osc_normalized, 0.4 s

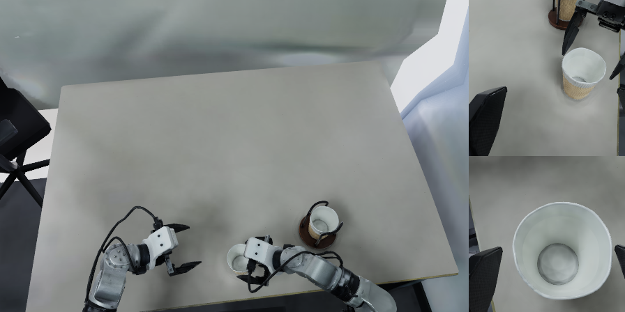R 278 -11 86, 25 72 -64, 94 -33 -1, 81. L 300 112 187, 23 -84 -49, -96 -27 1, 81. Camera 71 17 1042, 47 -3 -88, -9 -100 -2

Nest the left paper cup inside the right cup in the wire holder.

[0.021, 0.055, -0.006, 0.000, 0.000, 0.000, -0.97, 0.000, 0.000, 0.000, 0.000, 0.000, 0.000, -1.00]
